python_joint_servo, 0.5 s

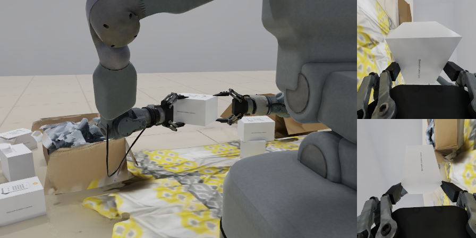R joints -20 61 -65 78 123 -24 -37, 337 182 306, -3 100 1, 1 1 -100, 90. L joints 80 -23 2 -76 -106 33 70, 326 282 307, 50 -86 0, 1 0 100, 88. Camera -746 537 554, 95 -20 -25, -20 -98 0
right.servo_j([-0.342, 1.072, -1.131, 1.357, 2.148, -0.411, -0.653])
right.gripper.move(0.090)
left.servo_j([1.394, -0.393, 0.026, -1.332, -1.857, 0.569, 1.219])
left.gripper.move(0.088)

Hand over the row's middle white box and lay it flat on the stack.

right.servo_j([-0.344, 1.074, -1.131, 1.352, 2.147, -0.412, -0.654])
right.gripper.move(0.064)
left.servo_j([1.398, -0.391, 0.026, -1.339, -1.862, 0.566, 1.214])
left.gripper.move(0.101)
